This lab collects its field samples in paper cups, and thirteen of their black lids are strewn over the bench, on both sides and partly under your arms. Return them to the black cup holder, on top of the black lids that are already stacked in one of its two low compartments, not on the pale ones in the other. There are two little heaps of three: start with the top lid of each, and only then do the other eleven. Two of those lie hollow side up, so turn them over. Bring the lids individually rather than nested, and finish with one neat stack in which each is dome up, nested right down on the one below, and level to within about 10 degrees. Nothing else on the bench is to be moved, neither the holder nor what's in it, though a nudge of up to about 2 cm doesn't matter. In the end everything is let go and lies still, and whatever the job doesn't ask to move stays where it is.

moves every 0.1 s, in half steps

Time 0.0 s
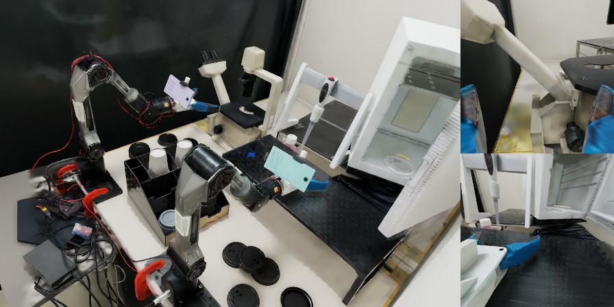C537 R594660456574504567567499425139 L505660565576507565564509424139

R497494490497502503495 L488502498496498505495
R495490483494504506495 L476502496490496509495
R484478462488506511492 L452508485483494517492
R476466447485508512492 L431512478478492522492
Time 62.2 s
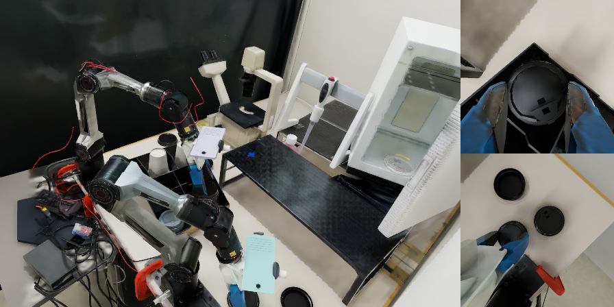C537 R539705365542591495484502401070 L508681445541591490477500403072

hold
L500500500500500500524
L501500498500500500524
L501500498500500500514
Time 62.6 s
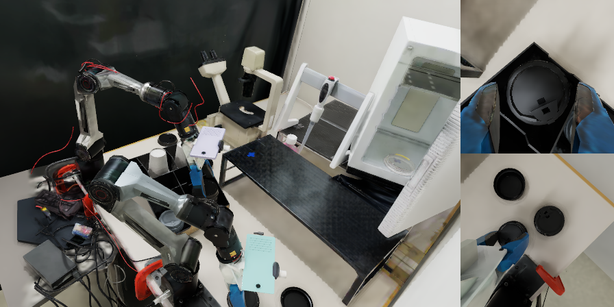C537 R539705365542591495484502401070 L508681445540591490477500403094

hold
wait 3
R500486500500500494500 L500476500499500496500
R500470500499500485500 L500454500497500490500
R509452512496492469500 L494422506494500481500
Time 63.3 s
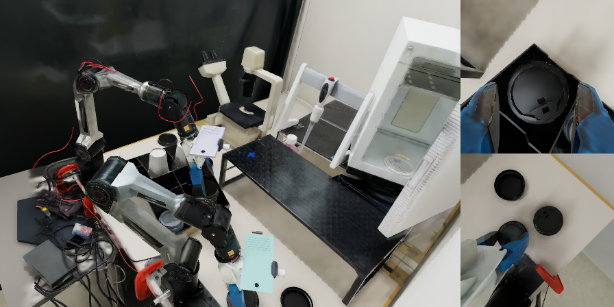C537 R539703364545589494485501401070 L508679445543590490477500403095

R519440524492484455500 L487394512492498474500
R527426561497464448500 L468378542492492470500
R530416591501448448500 L454378571490486467500
R512412623506430460500 L436392605492478468500
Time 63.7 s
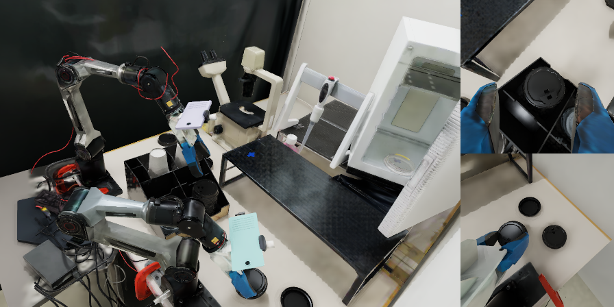C537 R543693374567574504506500400070 L503660452558581488482498402095

R495414647510418472500 L426404620494474468500
R472414658509412486500 L413430626495470471500
R457414659509412493500 L402448629499466472500
R435422655506412502500 L390480625500462475500
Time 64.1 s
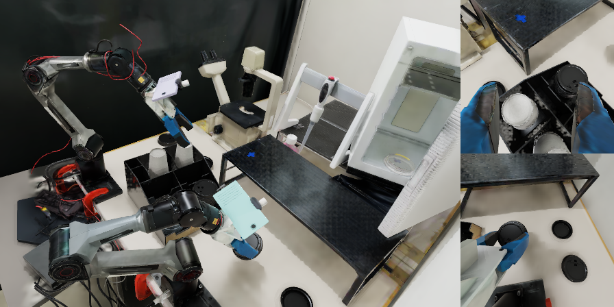C537 R538682397561569539553501415070 L488648473571570497499497400095

R417430651502412507500 L385502621502460477500
R414444629496424511500 L384534614504456482500
R430456596496446505500 L423528575506470489500
R430460592492450506500 L426542567503470492500
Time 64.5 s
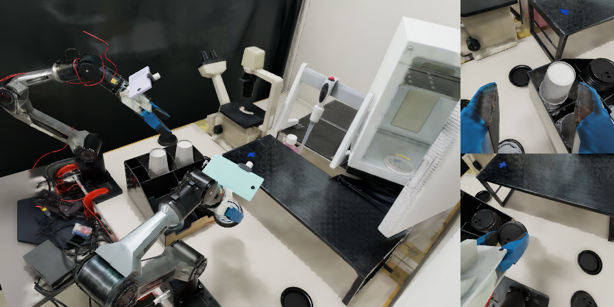C537 R523675417533575558584504447070 L470652489576563514520497402095

R422464596490450505500 L421566574503464497500
R407466607487446506500 L404602579503458503500
R414476593489456507500 L410626564497462514500
R434484574490468505500 L418638554494464523500
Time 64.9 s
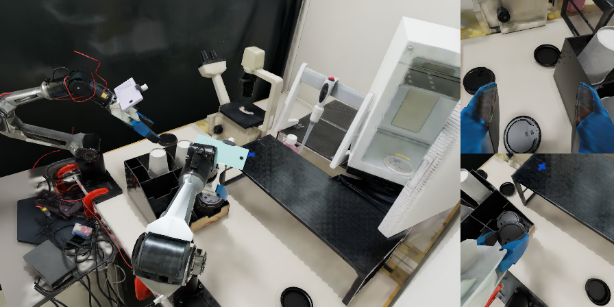C537 R509672432514581557596503473070 L455670499569566528540498408095

R463488544495482502500 L427644534488470534500
R483486524499492502500 L433644517482478540500
R494488511 L444622502480486540500
R497482509 L455600490480496538500
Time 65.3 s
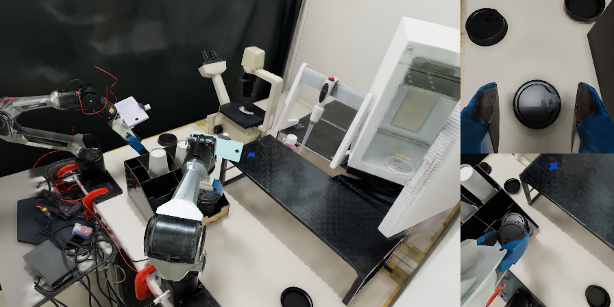C537 R507674436510584554597503478070 L444692502548583529553500415095

R495484507 L479556486486502523500
R495484507 L492526493494502511500
R496486505 L501508498
R499490504
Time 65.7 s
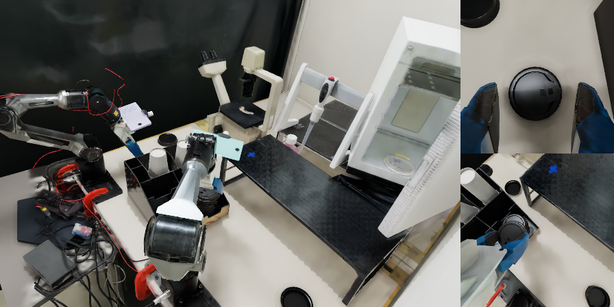C537 R507672436510583555597503478070 L443697500543587525551499414095

R497494503 L497504501
R497496501 L496504505
L496502505
L497502503
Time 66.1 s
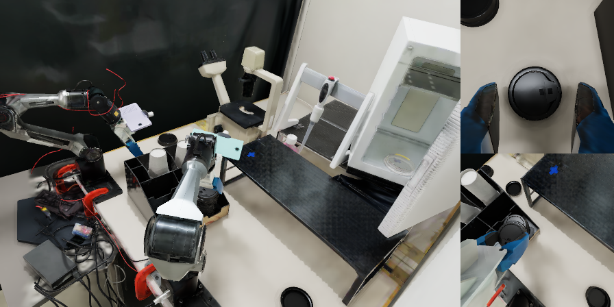C537 R506672436510583555597503478070 L442697500542587525552499414095

hold
hold
hold
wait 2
R500500517496500501500 L502514501497500501500
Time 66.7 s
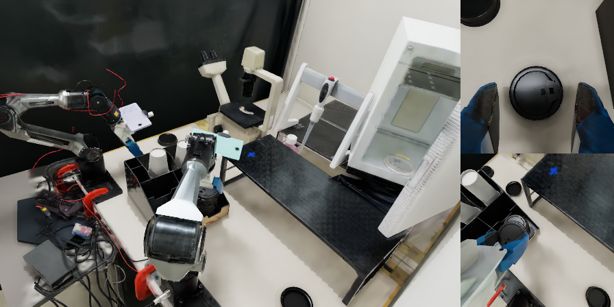C537 R506671437510583556597503478070 L442698501542587525552500414095

R498502535493498502500 L502530501497500503500
R497512550489496502500 L502538501495502507500
R494526553484496503500 L504536495493502508500
R494534540483496500500 L505528493493502508500
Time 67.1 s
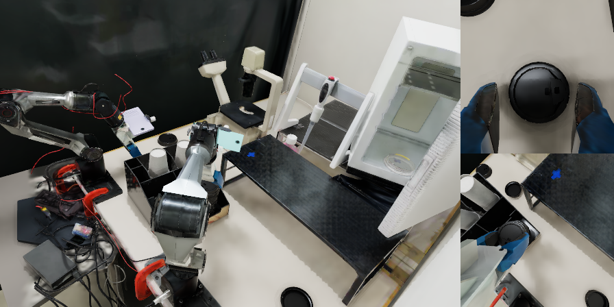C537 R506673444508586550598503479070 L441704501538590524552501415095

R494534528485496501500 L504522495494500506500
R499532515487498500500 L504512495495500502495
R500530506489500500500 L504506495497500501495
R499526502491500501500 L502502494498502499492
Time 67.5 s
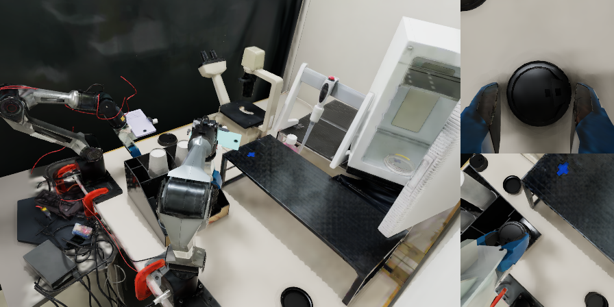C537 R506677446507589545598502480070 L442705502536591522552500415090

R502524501491500501500 L502502494498500499492
R502524501492500499500 L502502494498500499492
R500524500492500499500 L502500494498500499492
R500518500494500500500 L501500496498500499492
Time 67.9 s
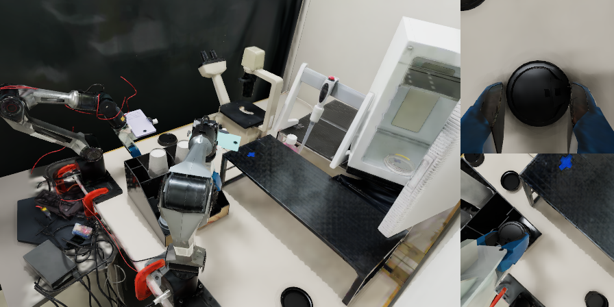C537 R505679446507590542598502480070 L442706501536591522552500414078

R502514501 L501500496498500499492
R502510501 L501500496498500499492
R503510499 L501500498499500502495
R503510499 L499500497499500502495
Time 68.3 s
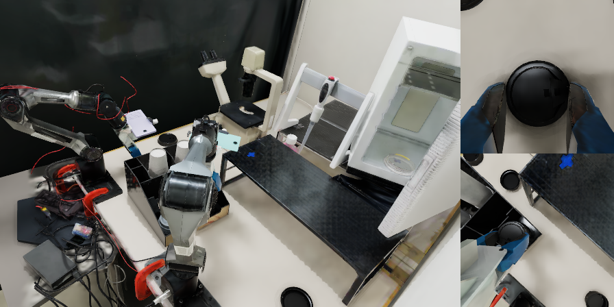C537 R505680446507591542598502480070 L442706501536591521552500414076

R503510499 L498500499500500500506
R502508501
R502506501
R502504501
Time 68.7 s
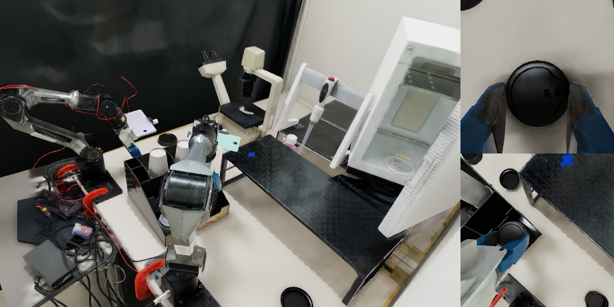C537 R505680446507591541598502480070 L442706501536591521552500414076

hold
hold
hold
R501502498500500500526
R501502498500500500526
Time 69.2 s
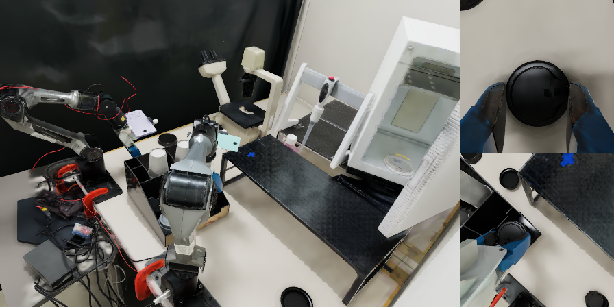C537 R505681446507591540598502480087 L442706501536591522552500414076

R500502500500500500515
hold
hold
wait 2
R500476500509500499500 L502480501505500493500
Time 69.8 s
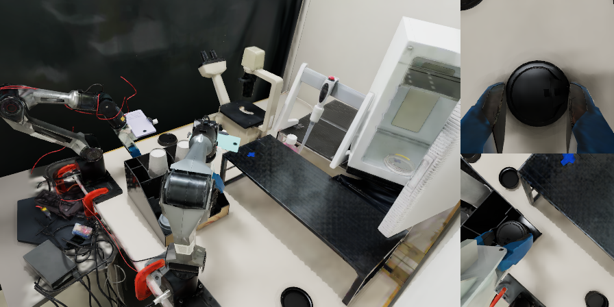C537 R505681446507591540598502480095 L442706501536591522551500414076

R500452500518500498500 L504462501507500486500
R517426487531506496500 L517430512517498470500
R536410475538514494500 L534402525527498454500
R572412447543530492500 L553364519531506447500
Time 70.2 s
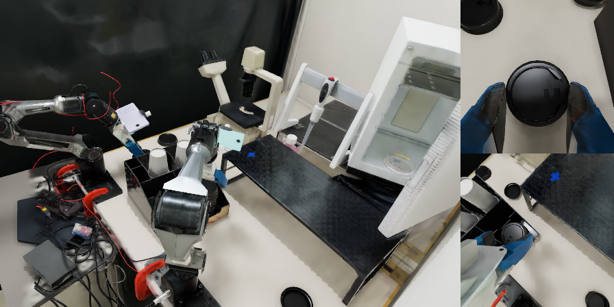C537 R509670443511584554597503476095 L445695502551580530552499415076

R601416425546542489500 L563338507530512445500
R619438402544556484500 L570328482523524453500
R623454391541562480500 L573328460516534461500
R617474378535568478500 L580340435509544474500
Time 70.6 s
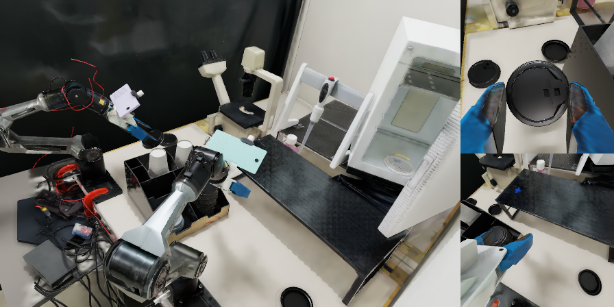C537 R528662427537567564585504447095 L455669499573561530539499408076

R616484369532574475500 L585348420504548482500
R604496361526576475500 L595374404498550495500
R601504351519582475500 L604392392496552505500
R587516344512584477500 L611424378497550514500
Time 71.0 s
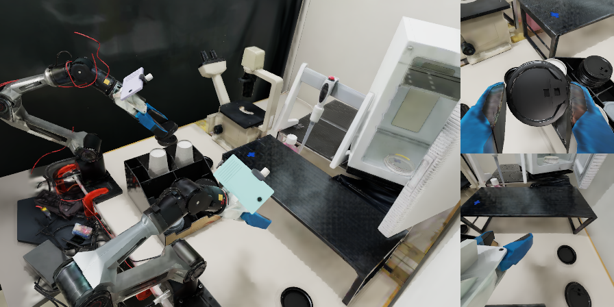C537 R546663403571552547553503415095 L471649482580560505509497400076

R575522340507584479500 L614446375498544518500
R555528337503582484500 L613484377503538522500
R539534342501580490500 L614512375503534527500
R520542340500580500500 L602546385505528529500
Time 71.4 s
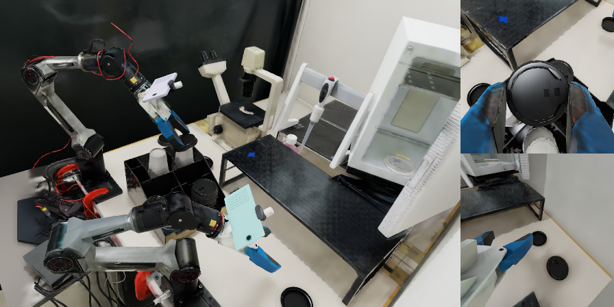C537 R555670375588548507507502400095 L489649461568572488486497401076

R508550338500578506500 L591568403508520530500
R489562344503576520500 L570574433508512526500
R477574348508574530500 L555568458507506522500
R469584366518564545500 L535538485505500510500
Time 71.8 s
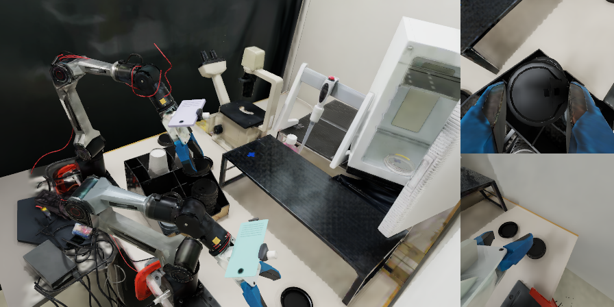C537 R552683349574561471463501407095 L499663450553584486479498402076

R466592384525554549500 L522512493
R482576426528534542500 L514494496
R498556453525522532500 L513488498
R506526472513512517500 L513488500
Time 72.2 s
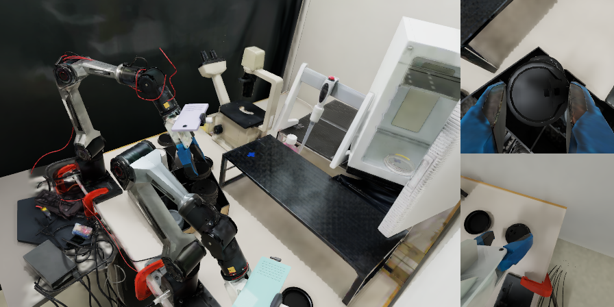C537 R547697338548582469445501417095 L500664450552584487479498402076

R509506482506506506500 L511490500
R508494490 L509492499
R508488490 L507496498
R509488493 L504498499
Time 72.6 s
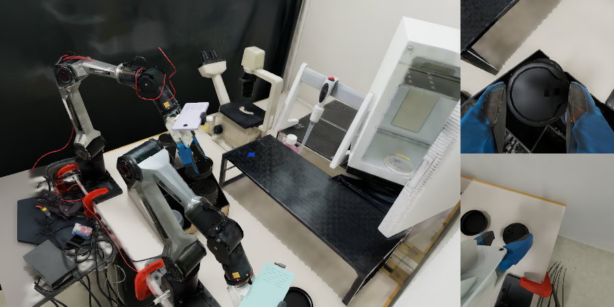C537 R547698336546583470443502418095 L500664450553584487480498402076

R508490494 L504498499
R507492498
R504496499
hold
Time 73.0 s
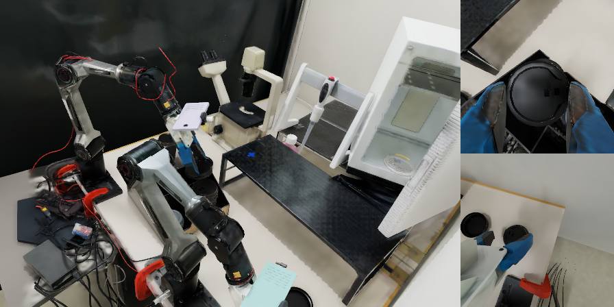C537 R548697336547583469443502418095 L501664450553584488480498402076

hold
hold
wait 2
R500516500504500508500 L512514491501502504500
R497532501510500514500 L522526485502502507500
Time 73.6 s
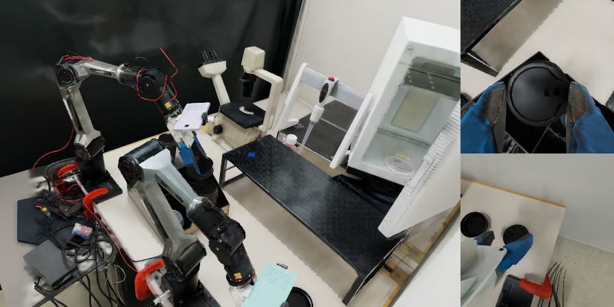C537 R548698336545584471443502418095 L502664449553584488480498402076

R497538501511500517500 L531544479504504512500
R499536502511500517500 L531556473504504514500
R500530500508500513500 L522554480504504514500
R500522500507500511500 L512548485504502512500
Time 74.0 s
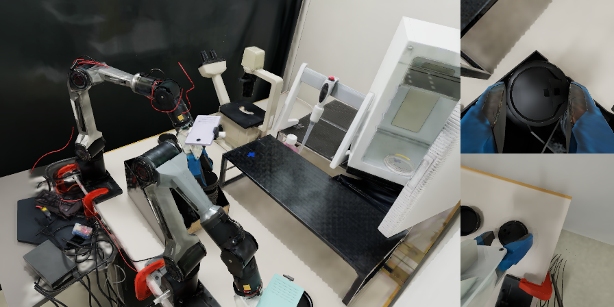C537 R547705336536590477442502418095 L507673446546588489478499402076

R500512500504500506495 L503534491503502510500
R501506498501500503495 L498526493502502507500
R500502500500500500492 L496520499502502507500
R499502502500500500492 L496518499502500507500
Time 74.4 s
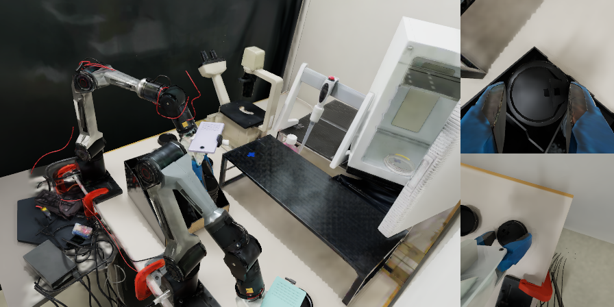C537 R548706336535591478442502418086 L508677445543590490478500403076

R500500500500500500492 L496518501
R500500500500500500492 L492520499502500507500
R500500500500500500492 L491514501
R500502500500500500492 L491510501
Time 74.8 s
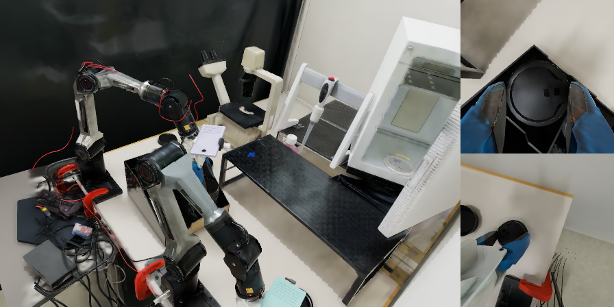C537 R548706336535591478442502418075 L508680445541591490478500403076

R500502500500500500492 L491506501
R500500500500500500492 L491504501
R499500502500500500495 L491504501
R499502502500500500495 L491504501
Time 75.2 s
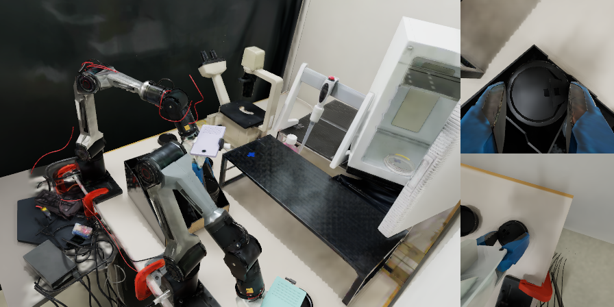C537 R548706336535591478442502418073 L508680445541591490478500403076

R497502501500500500506 L491504501
L493504502
L493504502
L494502500
L494504500
L496502501
L496502501
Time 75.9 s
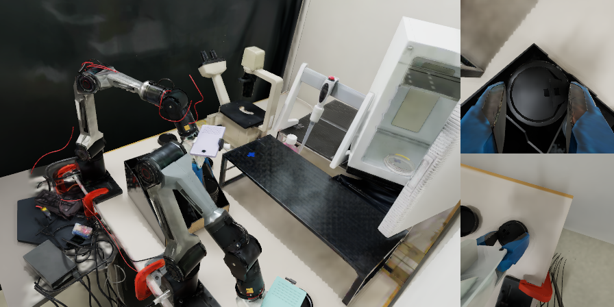C537 R548705336535591478442502418073 L508680445540591491478500403076

hold
L497502501500500500521
L498502499500500500521
L500500500498500499512
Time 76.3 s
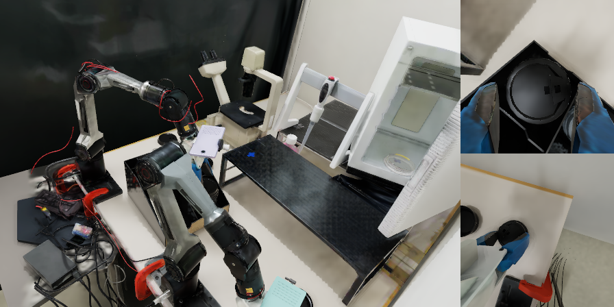C537 R548705336535591478442502418073 L507680445539592491478500403095

L504498499
L504498499
L507496498
R499482502494500494500 L507474498497500490500
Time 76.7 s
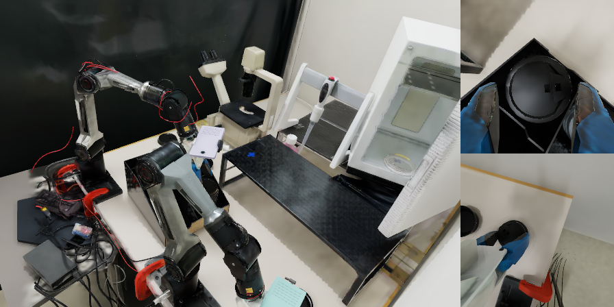C537 R548705336535591477442502418073 L506681446539592491478500403095

R499464502488498485500 L508450496495500485500
R509438522480490472500 L516424516493498478507
R519418543477478462500 L524408534493496472507
R526412590479458459500 L538398573496492469500
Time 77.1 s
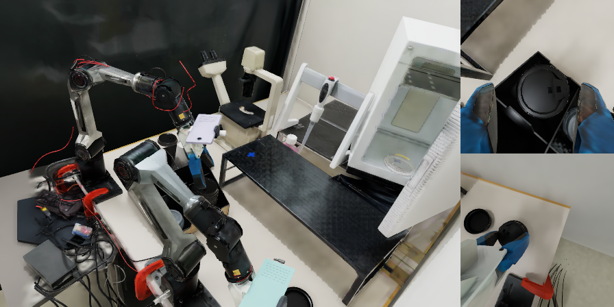C537 R549696341552581471449502414072 L508670449549587489479499402102

R527414628480440459500 L549396602499490466500
R515428662489426466500 L552406629504488465500
R501440672497420473500 L554410642507486467500
R480448673502416484500 L546434652512486472500
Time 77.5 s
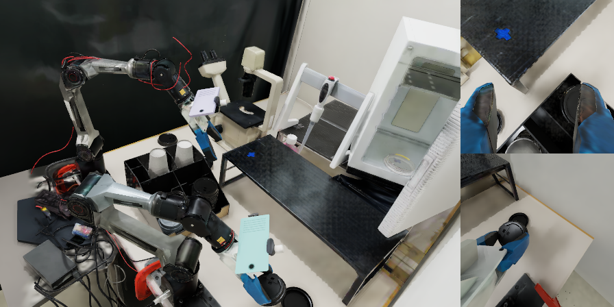C537 R551685366574567493490502401072 L515657470562578495487504401102

R464452674504412489500 L537456659514486477500
R444450671504408495500 L527490652515486488500
R432444665504406499500 L518520642514486496500
R417442653501406504500 L504564620510488508500
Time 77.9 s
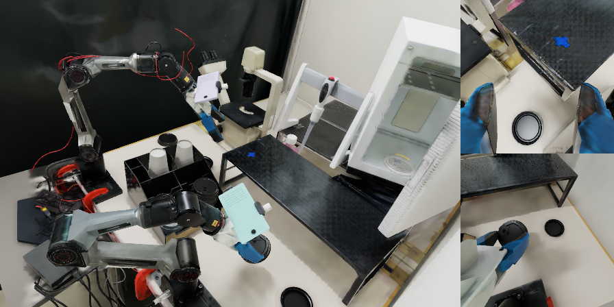C537 R542679393568566533541503409072 L518655495567574506496512401102

R407442645497406508500 L495598604505490517500
R394446639491408514500 L482632576499494527500
R401454620488418515500 L474650557495496532500
R423462592490444509500 L482604532496498522500
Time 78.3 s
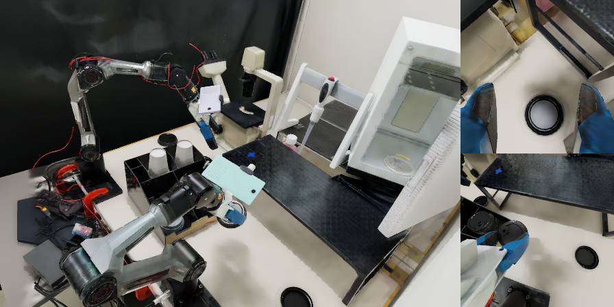C537 R524673415536572559582505443072 L513676507554584508498511401102

R429470581485452505500 L476602513495500521500
R423470592483450505500 L471606505492500523500
R425472588483454505500 L467608497491500525500
R430478577488460504500 L464604494491500525500
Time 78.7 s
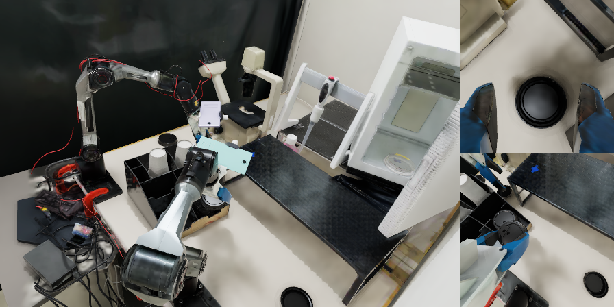C537 R512670429516579559595504469072 L508693507542591504496506400102

R458486547492478504500 L478562496495500515500
R481488523497490501500 L493528502498500506500
R494488511 L502506505
R497486508 L505502504
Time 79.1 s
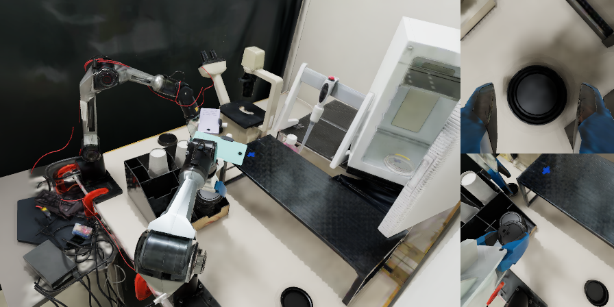C537 R509670432513581558597503474072 L505698506537593502495504400102

R497486508 L505502504
R497486508 L505502504
R496490505 L505502504
R497494501 L503502503
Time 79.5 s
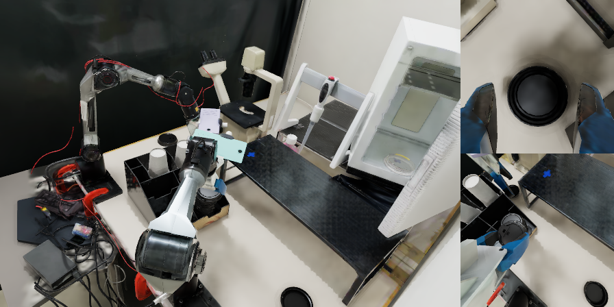C537 R508668433512580558597503475072 L505699506537593502496504400102

hold
hold
hold
hold
R495498520496498501500 L494514500499498504500
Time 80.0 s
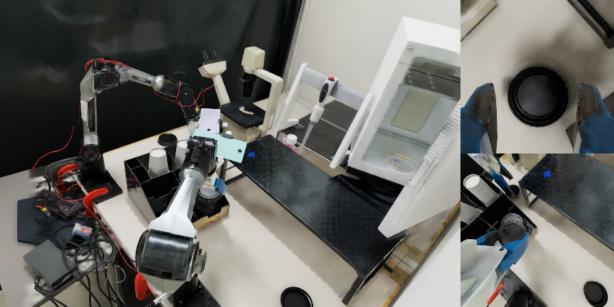C537 R508668433512581558597503475072 L505699507537593502496504400102

R491496539493494502500 L487530500497498509500
R488504559489492502500 L483540500496498511500
R486512569485492501500 L480542502496498511500
R488524557485494501500 L481534500497498509500
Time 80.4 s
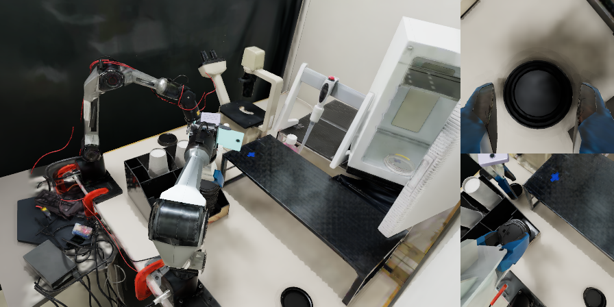C537 R506670442508585551598503479072 L504704507533594501496502400102

R492532540485496501500 L484528498497498509500
R500530519487498500500 L486520497498498506500
R502524511491500501500 L490512499
R502518505494500500500 L492506499499498502495
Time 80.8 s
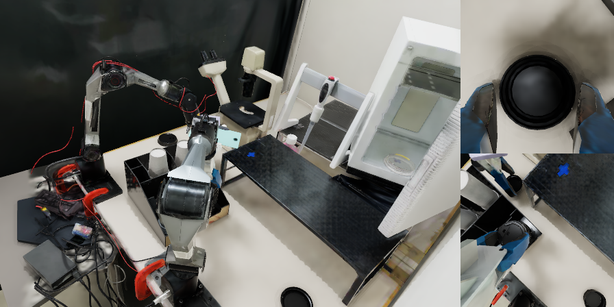C537 R505675445507590544598502480072 L503707507531595500497502400101

R501516503494500500500 L492504497499500502495
R501516503 L492504497499500502492
R504516501494500500500 L492504497499500502492
R502512501 L494502498499500502492
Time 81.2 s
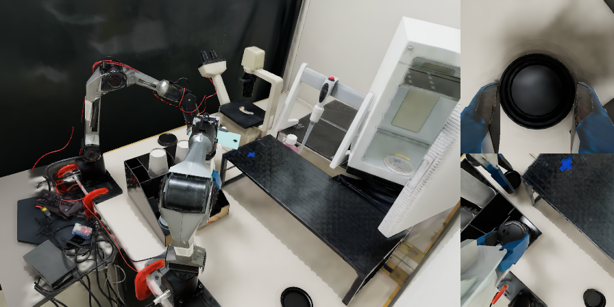C537 R505678446506591541598502480072 L502707507531595500497502400092

R502506501 L496500499499500502492
R503502499 L496500499499500502495
R503502497 L496500499499500502495
R503502497 L496500499499500502506
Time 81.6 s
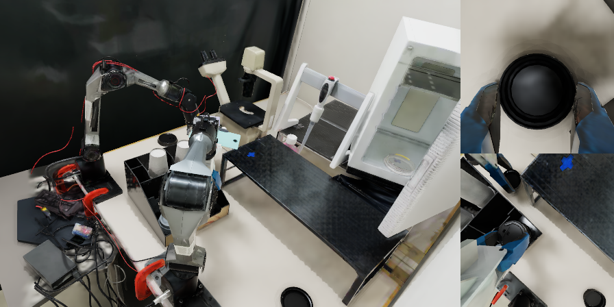C537 R505678446506591540598502480072 L502707507530595500497501400091

hold
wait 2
R501502498500500500525
R501502498500500500525
R501502498500500500514
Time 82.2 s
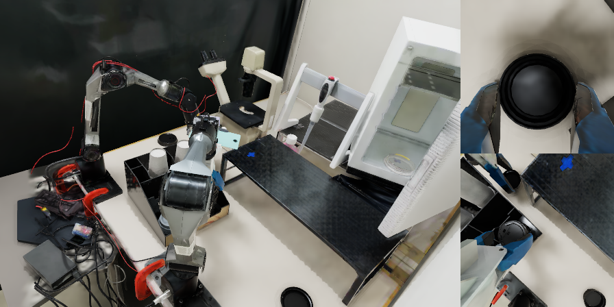C537 R505678446506591540598502480095 L502707507530595500496501400091

hold
hold
hold
hold
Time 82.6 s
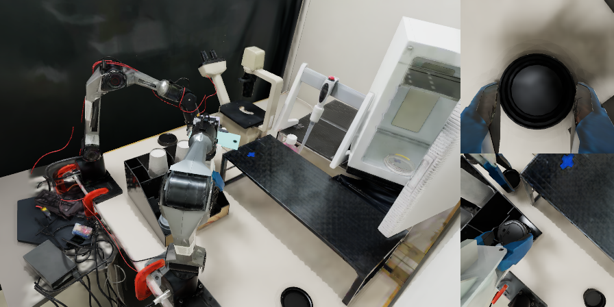C537 R505678445506591540598502480095 L502707506530595500497501400091

R499476502509500499500 L504478501502498494500
R501454503518500498500 L506456502502496488500
R501428509528510510500 L513438500491480482500
R503412516533522522500 L517428500480464478500
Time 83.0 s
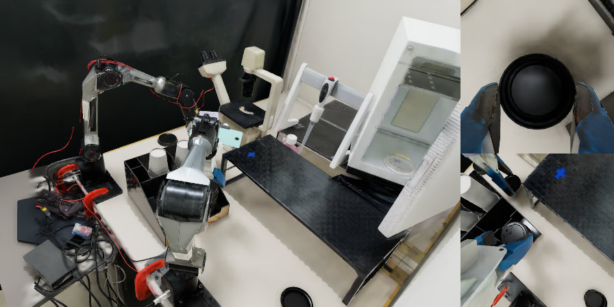C537 R506672446506588548597506477095 L503702507534594500502500400091

R505408529536534542500 L522424493463446479500
R504402537538542556500 L525418488451434476500
R504404542541544563500 L529412485445430474500
R502406543544542566500 L530410481441430475500
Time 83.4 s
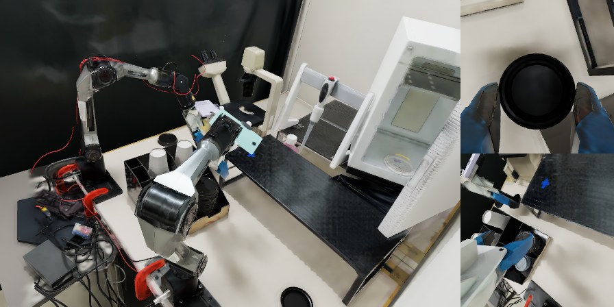C537 R508658451496576565582540458095 L505691506545589492536474411091

R502408543548538568500 L529410478438432476500
R502412543548536568500 L529410476435434479500
R500414542549532570500 L528408476431436480500
R502412543554530570500 L524408473428438481500
